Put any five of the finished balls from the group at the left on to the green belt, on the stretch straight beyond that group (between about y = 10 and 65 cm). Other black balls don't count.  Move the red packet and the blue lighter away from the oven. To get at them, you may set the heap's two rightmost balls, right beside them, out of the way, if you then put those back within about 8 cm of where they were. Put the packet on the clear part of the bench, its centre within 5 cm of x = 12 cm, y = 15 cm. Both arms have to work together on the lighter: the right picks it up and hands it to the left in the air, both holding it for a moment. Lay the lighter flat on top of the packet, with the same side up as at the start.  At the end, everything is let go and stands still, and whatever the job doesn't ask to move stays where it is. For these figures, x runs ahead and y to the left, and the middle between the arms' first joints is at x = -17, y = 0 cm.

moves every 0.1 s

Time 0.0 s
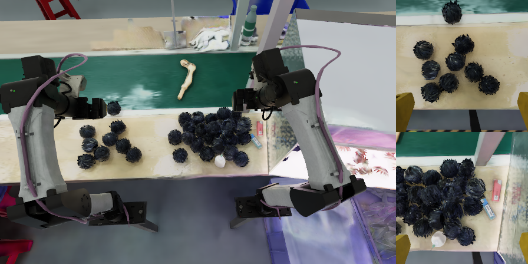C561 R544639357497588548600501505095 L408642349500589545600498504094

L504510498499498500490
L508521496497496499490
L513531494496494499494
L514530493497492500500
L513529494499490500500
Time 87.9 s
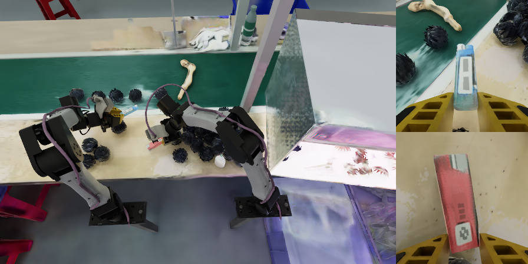C561 R459705354447585495455477586025 L419687378576542550556497417020

R486518494499496504490
R489520492498496502490
R490516492498497502490
R490512493498497502490
R491511493498497502490
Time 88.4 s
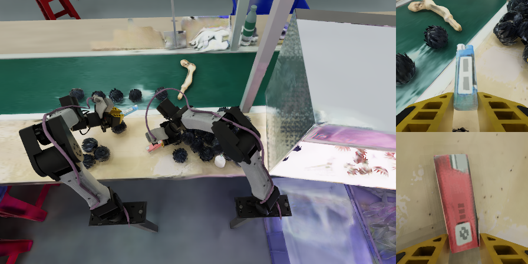C561 R458710354447584495454477586025 L419687378576542550556497417020

R491512493498497502490
R492513492498497502490
R493514492497497502490
R493511492497497502490
R492508492497497502490
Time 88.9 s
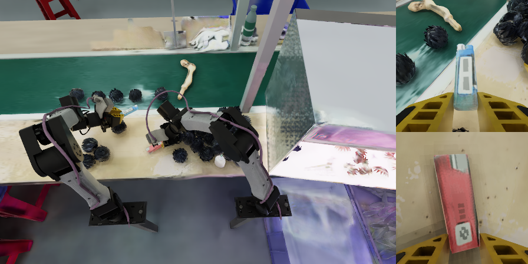C561 R457713355446584495454476586025 L419687378576542550556497417020

R493506492498497501490
R493505492498497501490
R493505492497497501490
R493505492497497501490
R494503493498498501490
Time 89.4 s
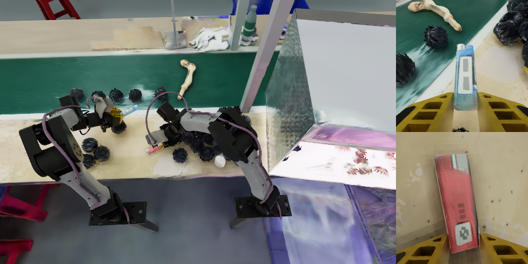C561 R456714354446584493453477585025 L419687378576542550556497417020

R496501495499499501525
R497501497499499501525
R498500498499499500517
hold
R502501500
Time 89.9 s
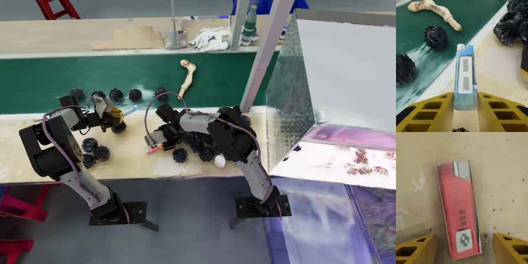C561 R455714352445583491452477585048 L419687378576542550556497417020

R502501500
R502501500
R502501501
R502501501
R502501501
R502501501
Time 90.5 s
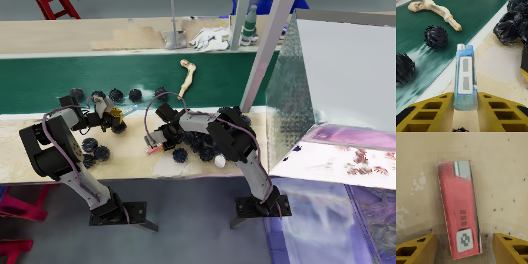C561 R455714352445583491452478585048 L419687378576542550556497417020

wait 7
R501489500
R501476500
R504462500
R505448500
R505435500503501505500
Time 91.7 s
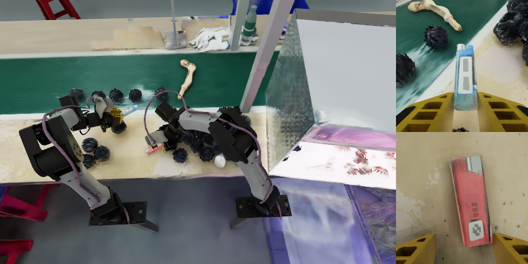C561 R458711350451586488451484585048 L419687378576542550556497417020

R509428501504501506500
R514428503504501507500
R520433504503500506500
R527443504502500505500 L503505492500501500490
R531449502502499505500 L507510485500502500490
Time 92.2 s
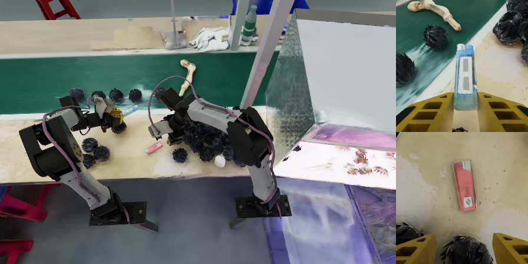C561 R466693352450586491452481586048 L420688377576542550556496417020

R533455500502499506500 L510515476
R535460499501498506500 L511516473502503501490
R537468497501498506500 L511515473503504501490
R537473497500498505500 L510514475504504501490
R532476495500498505500 L509515474504504501490
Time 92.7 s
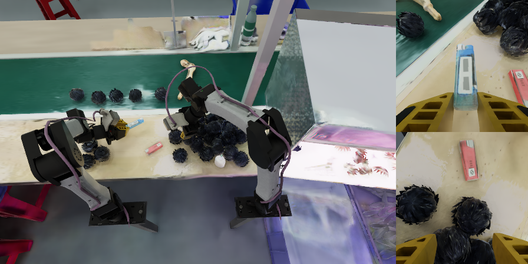C561 R481685355449586492453481586048 L425695366578543546553494415020

R525475495501497506500 L509514475504503501490
R515478494501497506500 L506508483504502501490
R506481493501497506500 L505506486505502500490
R500483494501498506500 L504505489505502500490
R498484494501498506500 L504507487503502500490
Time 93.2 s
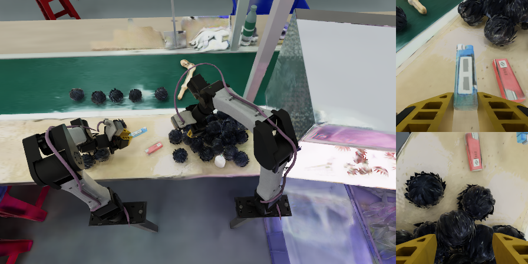C561 R487682355449586491452481585048 L429699358579543544550495414020

R498484495502499506500 L504505488503502499490
R498484496502499506500 L502502493503501499490
R498485497502500506500 L502502493503501499490
R498489499501500504500 L503501494
R498496501 L503502493
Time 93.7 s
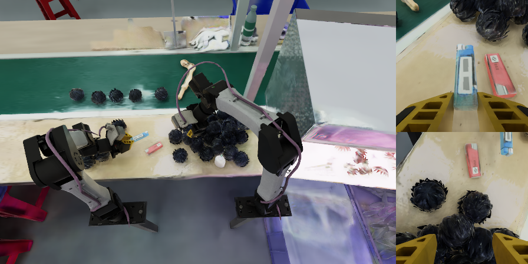C561 R487678353445583491452478585048 L430702355579543543549496413020

R499501502 L503502493
R499502502 L502502493
R499502502 L501500496
R499502502 L500499498
R500502502 L500498500
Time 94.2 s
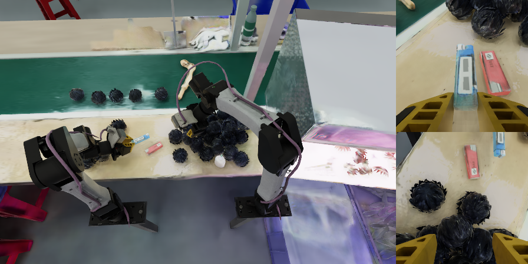C561 R486678353445583491452477585048 L431703353579543543549497413020

R500502501 L500498500
R500502501 L500498500
L500498499
L501498499
L501498500
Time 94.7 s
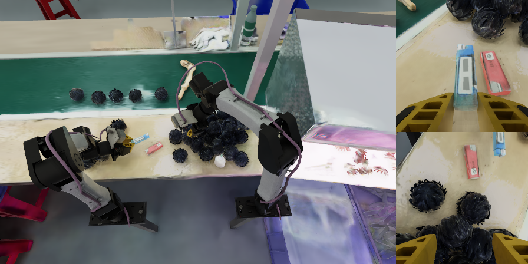C561 R486678353445583491452477585048 L431702352579542544549498413020

hold
hold
hold
hold
hold
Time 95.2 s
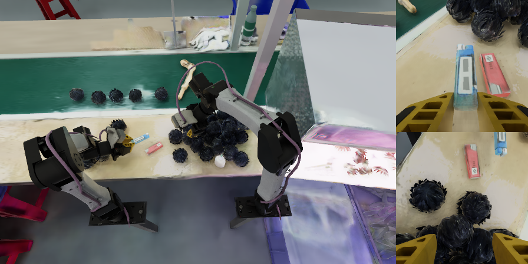C561 R486678353445583491452478585048 L431702353580541544549498413020

hold
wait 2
L509503496499499500490
L517506492498498499490
L525508488497497499490
L525508491497496499490
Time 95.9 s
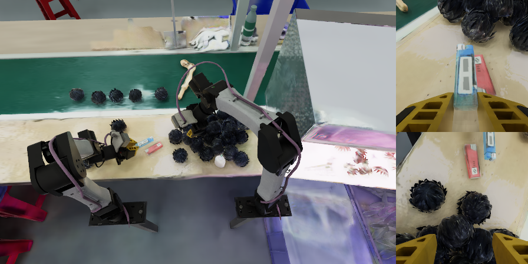C561 R486679353445583491452478585048 L437704348580541544550495413020

L519506496498495500490
L508504503499495501490
L504506506499495502490
L503509506499495502490
L505512502498496502490
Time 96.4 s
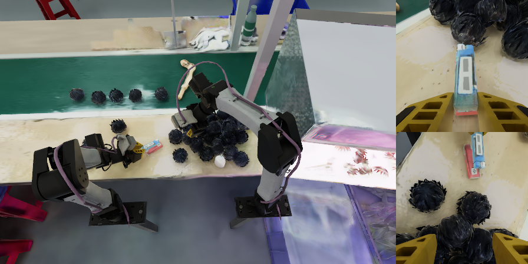C561 R486678353445583491452478585048 L442705346580539545552492415020

L504511502498496503490
L502510504499496503490
L500512503499497503490
L499513503499497503490
L498514504499498503490
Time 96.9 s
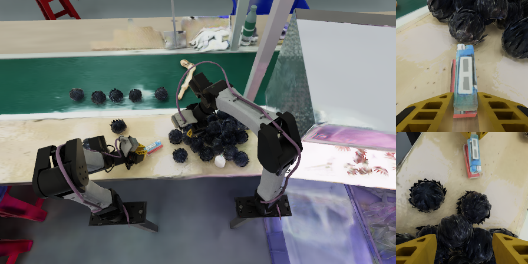C561 R486678354445583491452478585048 L444707346580539546553492416020

L498512503499498503490
L498509503499498503490
L499507502499498503490
L499507501498498503490
L499507501498498503490
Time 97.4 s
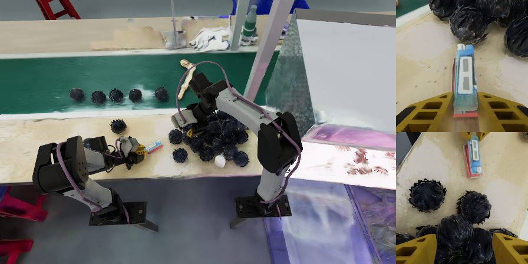C561 R486678354445583491452478585048 L444708346579539547554492416020

L499507501498499503490
L499506501498499503517
L499505500498499502517
L499503500499499501513
hold
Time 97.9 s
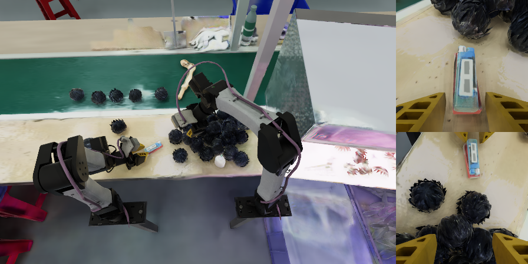C561 R486678354445583491452478585048 L443710346578542547555492417036

hold
hold
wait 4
L499490500
L498481499
L493464496
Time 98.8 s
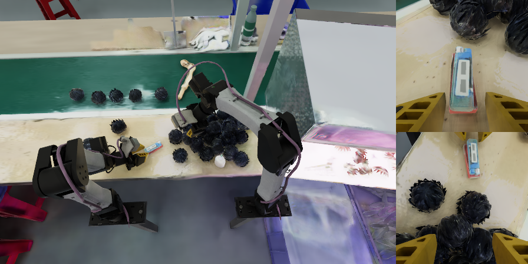C561 R486678354445583491452478585048 L443708345578542547555491417036

L487452495
L482450490
L483454481497502497500
L490466476495504496500
L496473477495505495500
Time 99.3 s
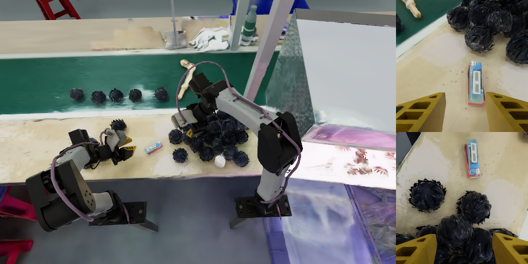C561 R486678354445583491452478585048 L434692345574544550558496418036

L503481482497505495500
L505485487499504495500
L505489492500502496500
L503489497502501497500
L501489500503500497500
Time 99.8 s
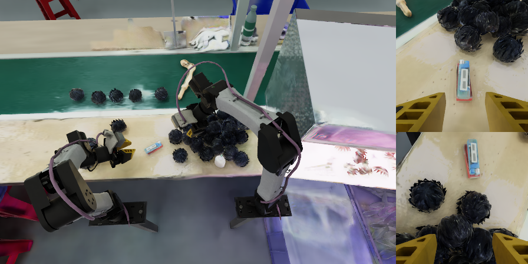C561 R486678354445583491452478585048 L435690341577544546555492417036

L501488500503500497500
L501489501503500498500
L501492501
L500495501
hold
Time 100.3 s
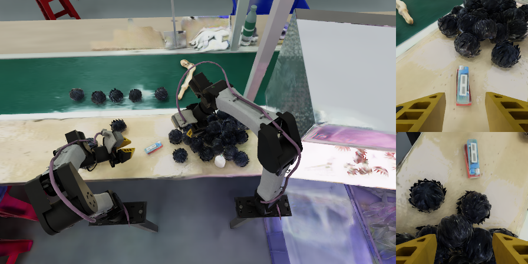C561 R486678354445583491452478585048 L435688341578541547554493416036

hold
hold
hold
hold
hold
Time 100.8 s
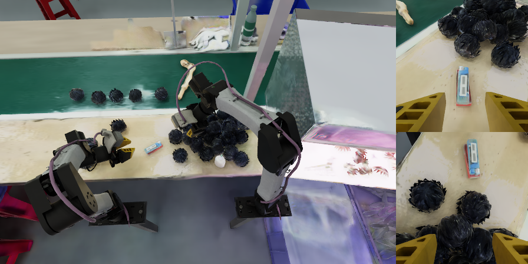C561 R486678354445583491452478585048 L435687341578541547554493416036

hold
hold
hold
hold
hold
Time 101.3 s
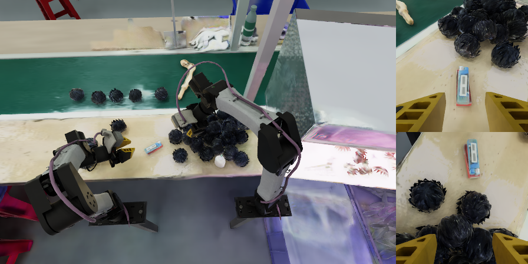C561 R486678354445583491452478585048 L435687341578541547554493416036

hold
hold
hold
hold
hold
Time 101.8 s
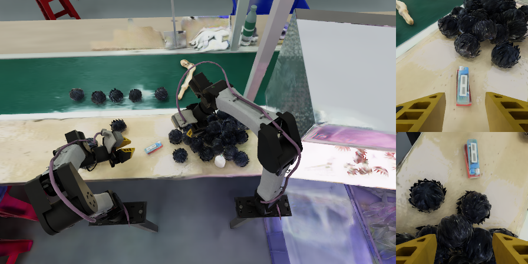C561 R486678354445583491452478585048 L435687341578541547555493416036

done
